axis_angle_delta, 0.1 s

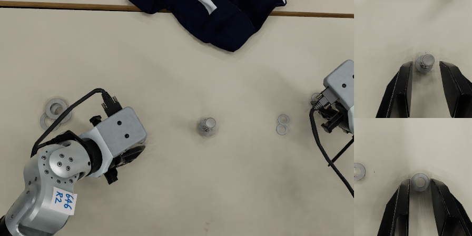R 353 -235 12, 45 36 -82, 62 -78 -1, 18. L 294 79 33, 27 -53 -81, -88 -47 2, 26. Camera 241 10 683, 13 0 -99, -3 -100 0

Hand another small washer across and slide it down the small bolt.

right position: 0.1 0.3 2.0; rotation: 0.55 -0.66 0.51 1.6; gripper: 0.0
left position: -0.4 0.8 1.5; rotation: -0.92 0.39 0.04 1.9; gripper: 2.6
